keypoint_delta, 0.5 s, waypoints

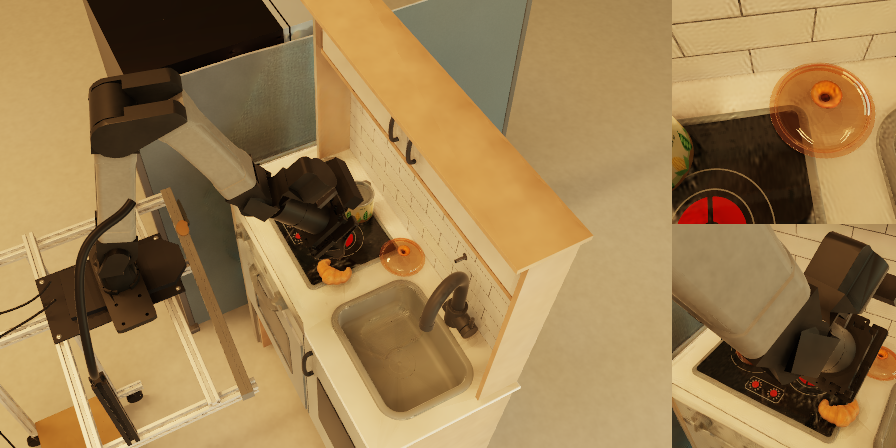R -3 1077 766, 65 73 22, 34 -1 -94, 42. Camera 1139, 0 80 60, 100 0 0

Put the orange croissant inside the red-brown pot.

R512521476498511481485511487
